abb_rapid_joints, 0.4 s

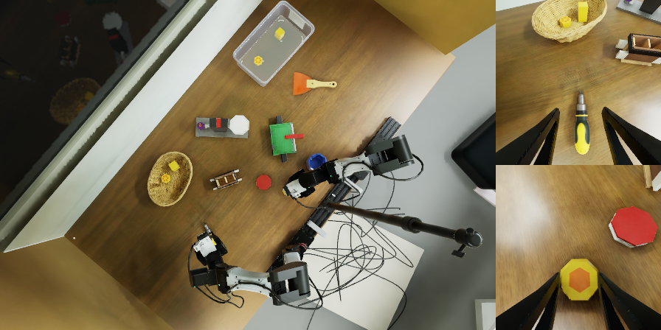R joints 57 96 26 21 -8 -9, 166 60 19, 23 63 -74, 94 -35 0, 48. L joints 46 93 52 -28 39 59, 305 415 104, 65 -24 -72, -35 -94 0, 54. Camera 314 157 1424, 4 -5 -100, -77 -64 0
T_ROB_R: MoveAbsJ [56.9,95.7,26.4,21.0,-7.5,-8.9], vmax, fine, tool0;
T_ROB_R: g_MoveTo 47.6;
T_ROB_L: MoveAbsJ [45.8,93.0,51.5,-28.1,38.9,59.3], vmax, fine, tool0;
T_ROB_L: g_MoveTo 54.3;

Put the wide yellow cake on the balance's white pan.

T_ROB_R: MoveAbsJ [57.0,93.6,26.3,20.7,-7.7,-8.6], vmax, fine, tool0;
T_ROB_R: g_MoveTo 4.8;
T_ROB_L: g_MoveTo 54.7;
